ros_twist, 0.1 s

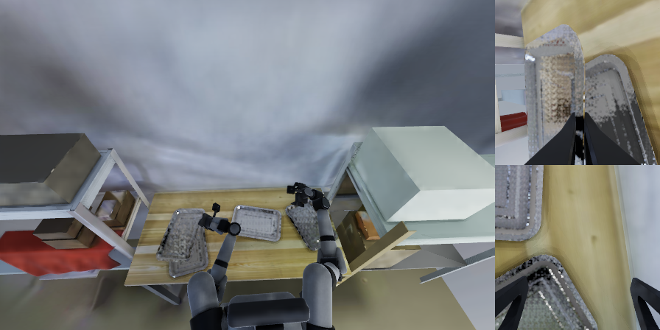R 599 -261 163, 37 43 -82, 93 -18 32, 90. L 492 284 113, 43 64 -63, -12 -66 -75, 6. Camera -53 47 1164, 68 -4 -73, -5 -100 0

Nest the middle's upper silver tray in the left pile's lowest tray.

right_twist: {linear: {x: 0.000, y: 0.000, z: 0.000}, angular: {x: 0.00, y: 0.00, z: 0.00}}
right_gripper: {position: 0.090}
left_twist: {linear: {x: -0.004, y: 0.019, z: 0.001}, angular: {x: -0.04, y: 0.03, z: 0.09}}
left_gripper: {position: 0.000}
